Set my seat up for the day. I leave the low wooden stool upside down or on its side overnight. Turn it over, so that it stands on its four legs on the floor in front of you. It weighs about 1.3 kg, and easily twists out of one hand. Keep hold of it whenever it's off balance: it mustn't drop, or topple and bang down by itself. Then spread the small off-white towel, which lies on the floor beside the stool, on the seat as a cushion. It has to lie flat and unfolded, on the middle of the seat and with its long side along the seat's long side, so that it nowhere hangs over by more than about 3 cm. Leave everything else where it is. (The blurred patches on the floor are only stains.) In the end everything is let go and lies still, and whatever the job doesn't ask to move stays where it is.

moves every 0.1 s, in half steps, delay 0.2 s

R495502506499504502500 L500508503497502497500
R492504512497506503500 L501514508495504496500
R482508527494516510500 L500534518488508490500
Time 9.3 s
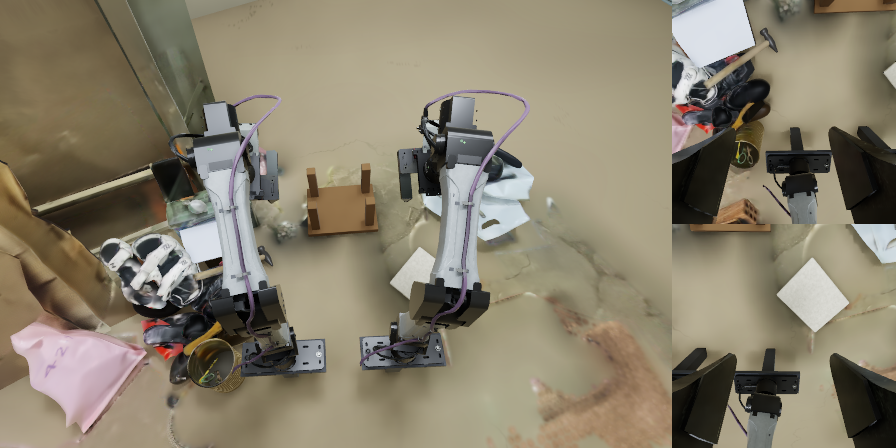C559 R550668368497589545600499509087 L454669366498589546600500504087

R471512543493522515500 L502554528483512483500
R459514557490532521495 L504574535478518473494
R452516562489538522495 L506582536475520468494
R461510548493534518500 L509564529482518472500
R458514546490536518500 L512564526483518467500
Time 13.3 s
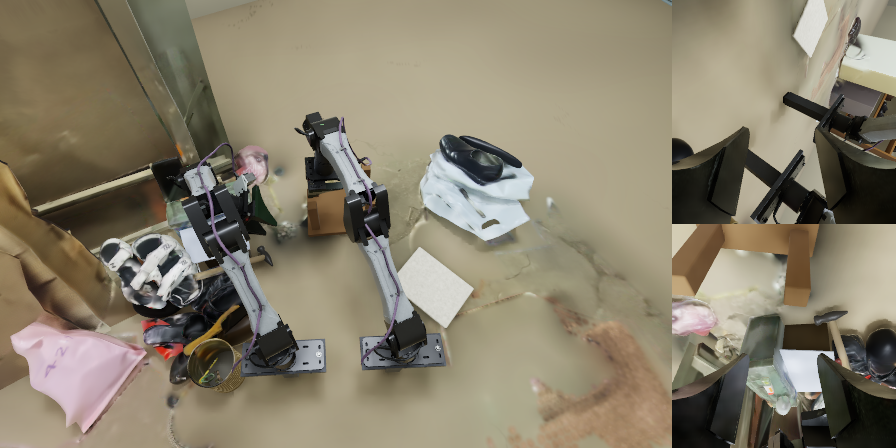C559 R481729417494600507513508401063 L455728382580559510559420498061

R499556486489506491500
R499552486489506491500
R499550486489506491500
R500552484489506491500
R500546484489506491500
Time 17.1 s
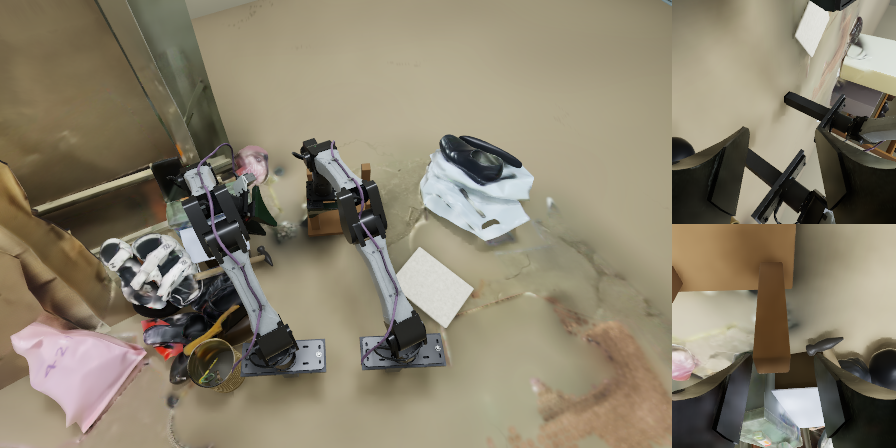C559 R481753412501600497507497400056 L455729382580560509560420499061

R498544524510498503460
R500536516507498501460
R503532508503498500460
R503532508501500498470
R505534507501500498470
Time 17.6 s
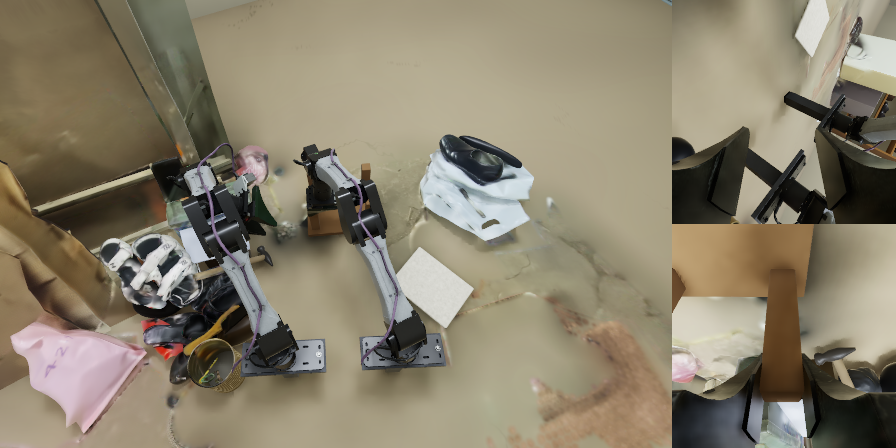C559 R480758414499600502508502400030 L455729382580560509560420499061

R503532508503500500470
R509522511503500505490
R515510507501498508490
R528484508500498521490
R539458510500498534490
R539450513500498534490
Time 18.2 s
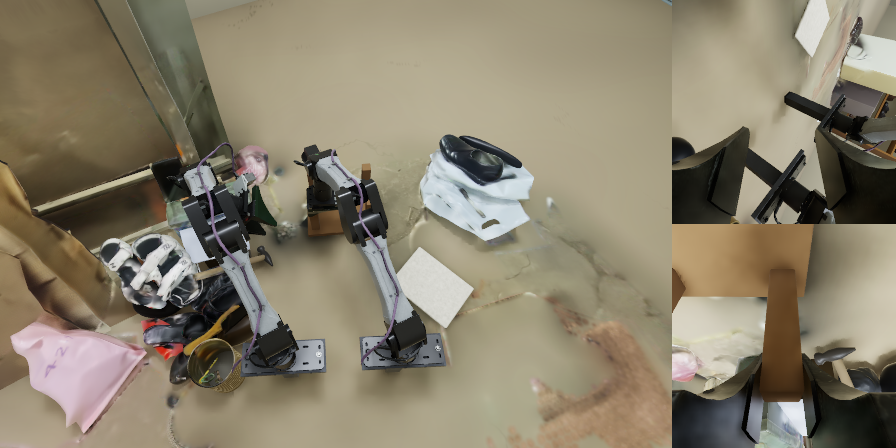C559 R480758414497600502508502400030 L455728382580560510560420498061

R548426518500500540490
R554408523502506544490
R557400525502508544490
R555392513502510547490
R548390496501510545490
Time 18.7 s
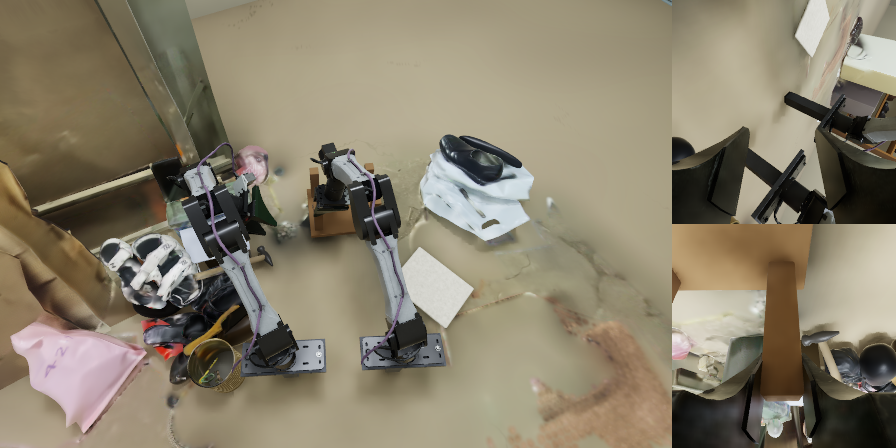C559 R485752411480598498513501401030 L455728382580560510560420498061

R544390485500510543490
R530390465499512538490
R513390445497512537490
R497388426496510539490
R485396450498508536490
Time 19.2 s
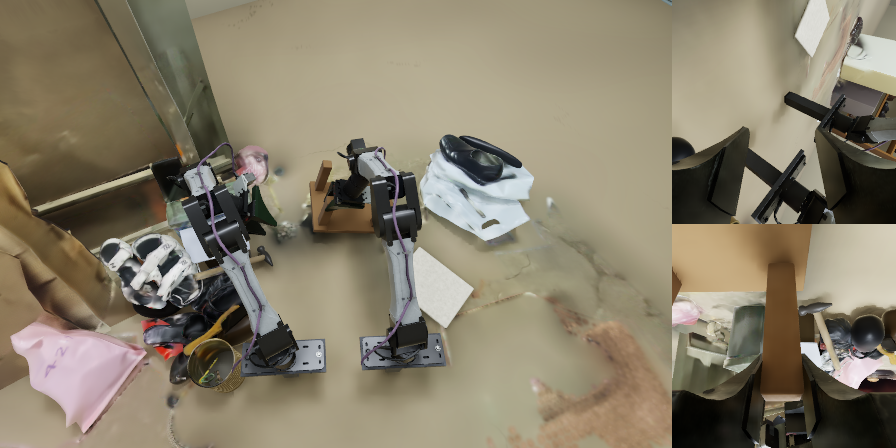C559 R494742408462592499511503401030 L455728382580560510560420498061

R469396453500508540490
R459400449503510542490
R455398430503508545490
R453398444502508544490
R446400446502506544490 L504502501
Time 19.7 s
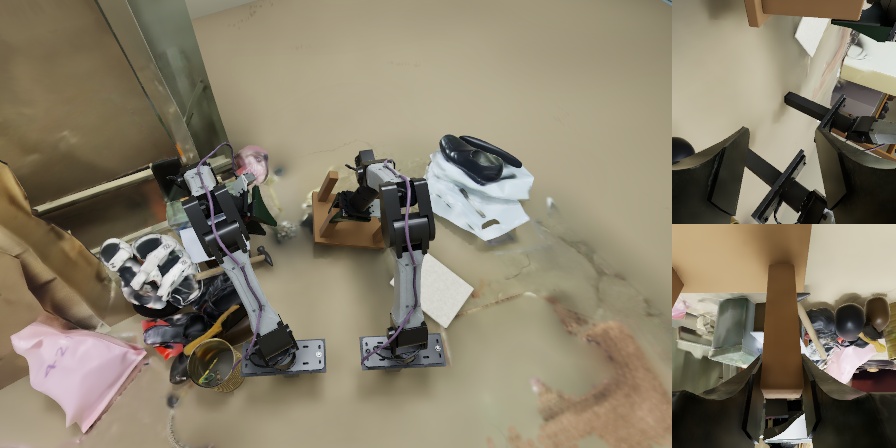C559 R497738394458591498508501400030 L455728382580560510560420498061

R439406448508506543490 L507504501
R436408437508504543490 L509506502
R435406447508502543490 L507504504501500498500
R434406460508500543490 L513506506
R438410474510500543490 L518510507
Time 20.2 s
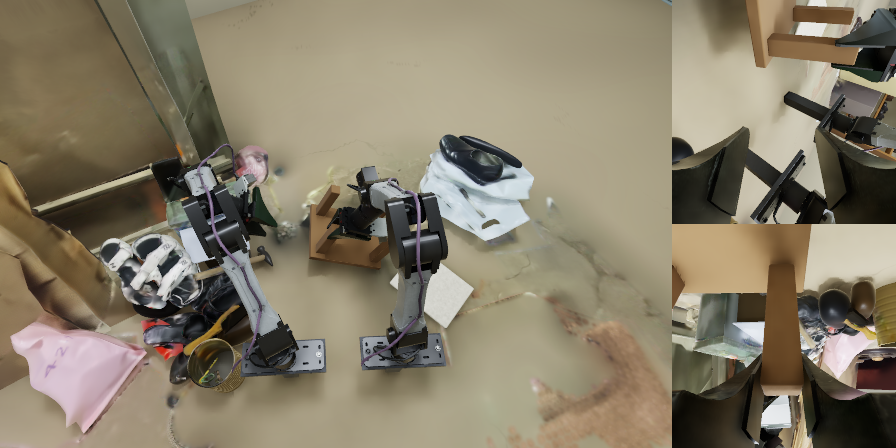C559 R496735379454589498503499400030 L455729381580560509560420499061

R440412480513500543490 L522510508
R441412483513498543490 L522508511
R441414486512498542490 L519506511
R441414492512496542490 L516502511505500497500
R443416496513496540490 L515502510505500497500
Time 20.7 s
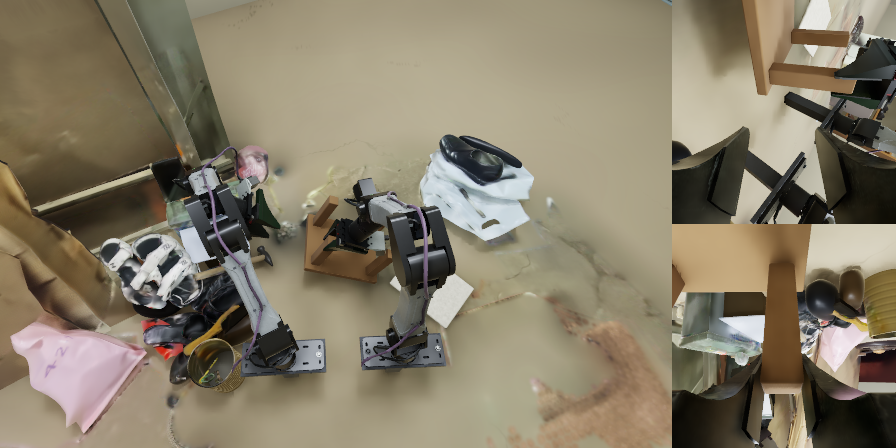C559 R494734370452588498500497400030 L457731381580560508560420499061

R444416497515496541490 L515500510505500497500
R446416496515494541490 L518502510
R446416496513494540490 L518500510
R446416501513494540490 L515498510
R447418507513492540490 L512496510
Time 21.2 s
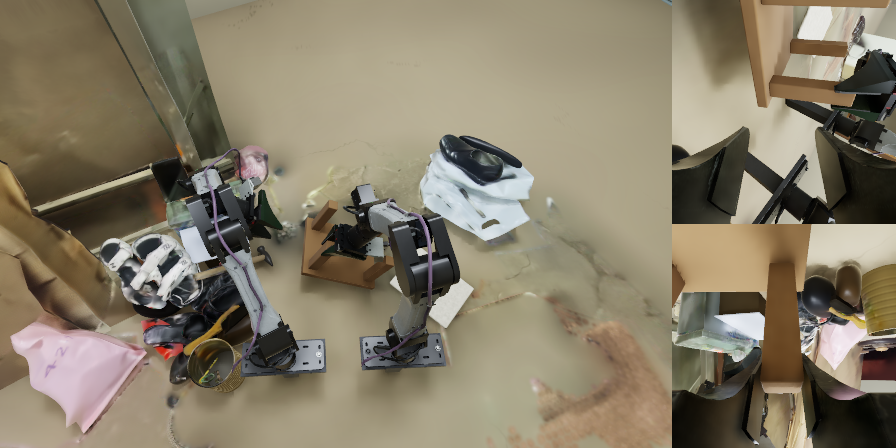C559 R493733366451587498498497400030 L458733381579560509560420499061

R448420511513492540490 L509496511
R449420514514492539490 L511496509
R449420514514492539490 L509496508
R449420514514492539490 L506496505
R450422512514490539490 L503498503
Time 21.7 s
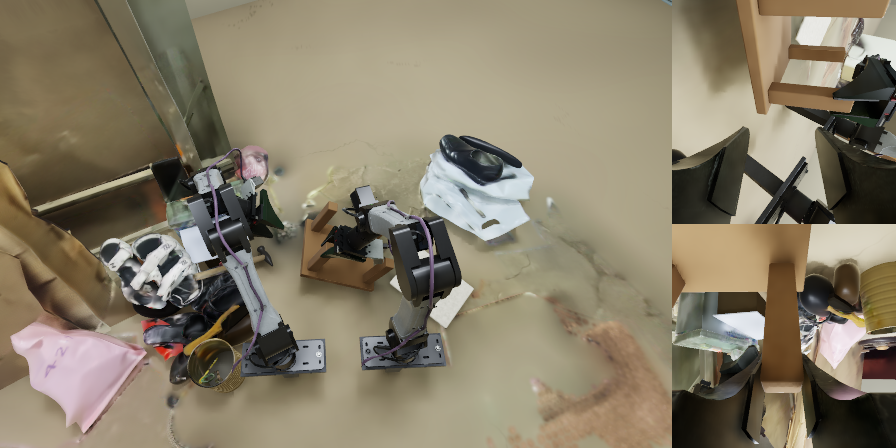C559 R492732365450587498497497400030 L460733382580559509560420498061

R454430513516490537490
R460438513515488531490
R467450514513490527490
R474460515513490522490
R479468516511492518490
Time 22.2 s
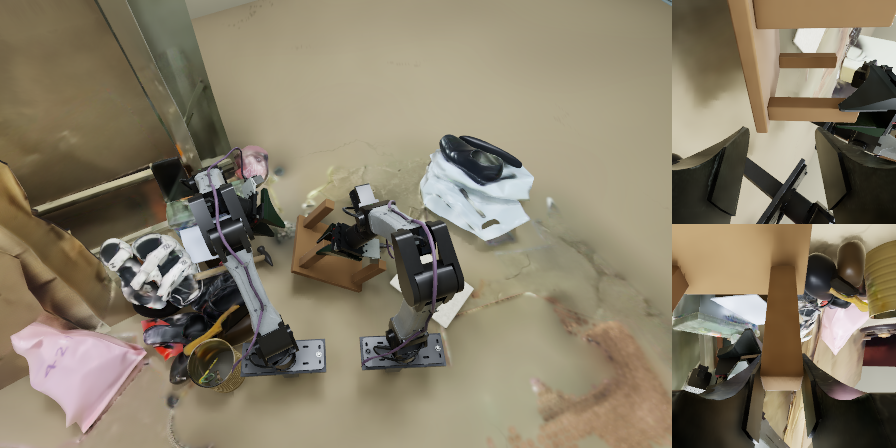C559 R489727364443582499497497400030 L460732382580559510559419497061

R484474515511494515490
R488478514509496511490
R491484513508496507490
R495488512507498504490
R499494507
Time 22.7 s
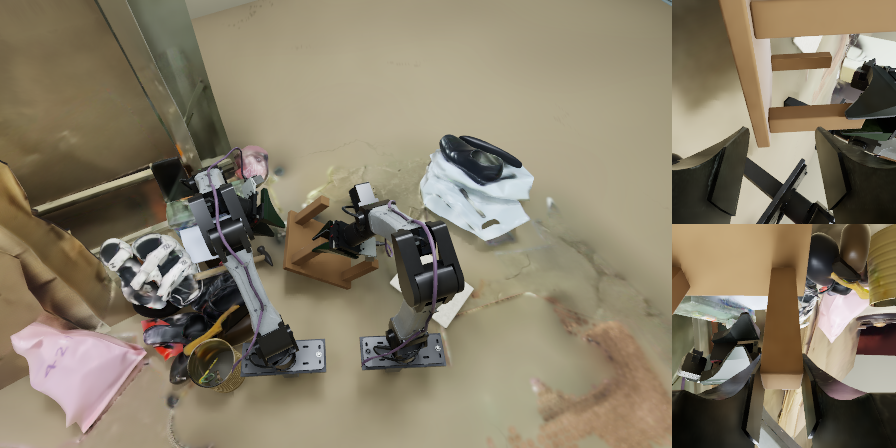C559 R486724365437578500500500400030 L460732382580559510559419497061

hold
hold
R503502497
R503504497
R501502498 L496516502499500504500
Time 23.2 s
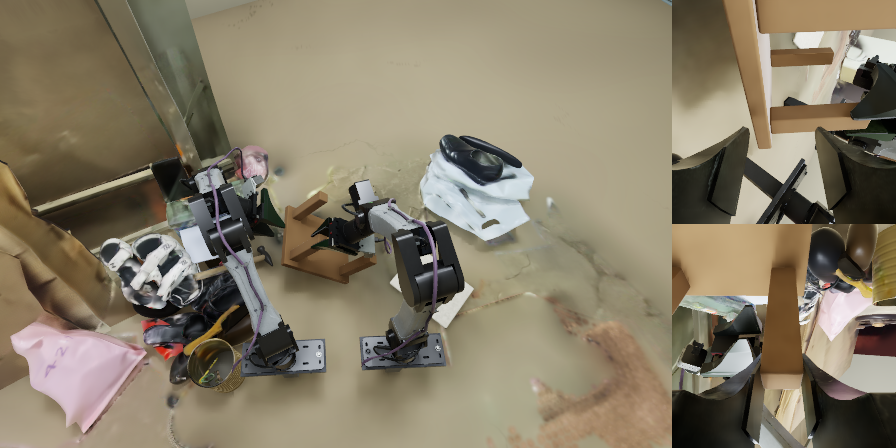C559 R485723366436577502501503400030 L460732382580559510559419497061

R503502497 L492532503498500509500
R501502498 L499556507498500511500
R503502497 L508576509495500515500
R501502496 L529584509495502512493
R501502496 L545584512497502510493
R500502497 L552584513498500506491
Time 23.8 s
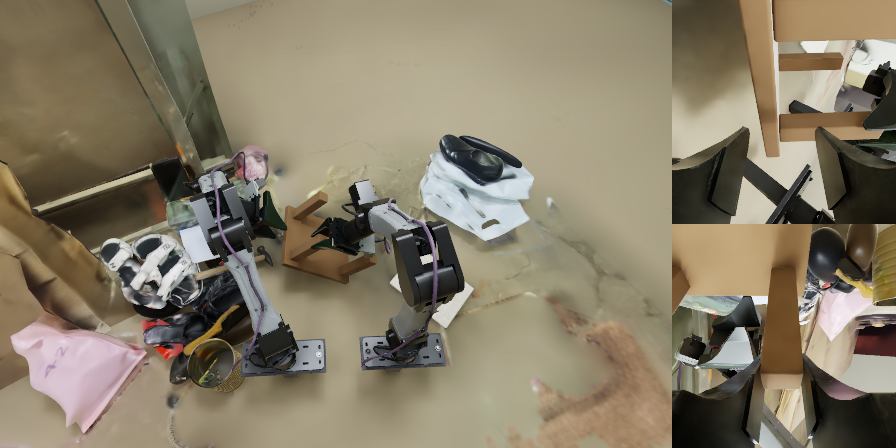C559 R485722366436577502501503400030 L462738383578561511562421498060

R501502498 L554584514498498506495
R501502498 L539572515499496504495
L530560518
R500502497 L513546516500496503460
R500502497 L505536510500496500460
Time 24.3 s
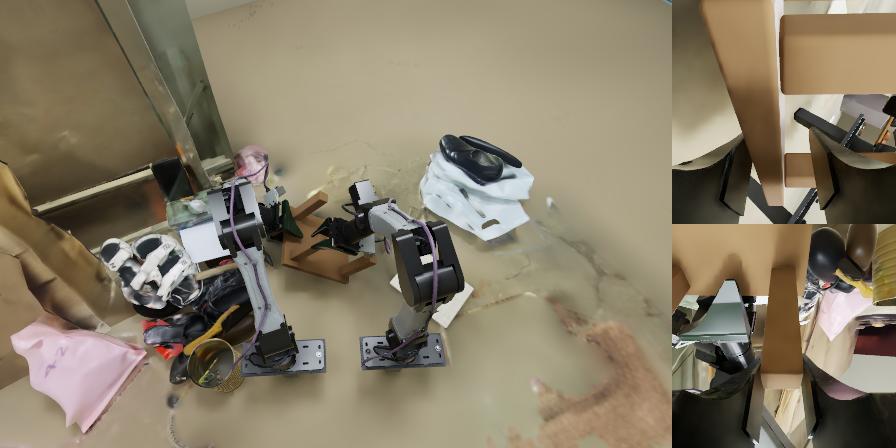C559 R485722366436577502501503400030 L473748384577564508564423497049

R501502498 L500532503497498500467
R498508496 L507526495495500496481
R498506496 L507526498495500496481
R498506496 L507526498497500497481
R498506496496500499527 L507526498
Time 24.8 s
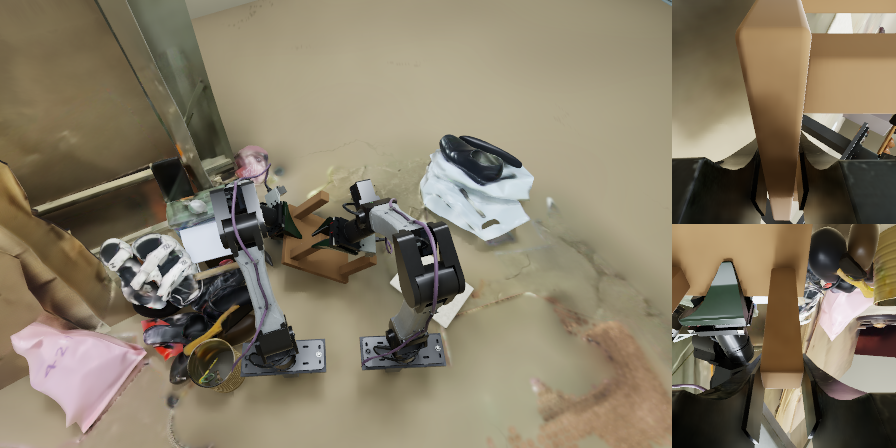C559 R486722367436577502500504400030 L473750386575565511566425498020

R498506496497500500527 L505524497
R497504495494500500524 L503518497
R520554480477508480500 L510492501498498493490
R540580469462512470500 L510490501498500493490
R549574468464512469500 L510490501498500493490
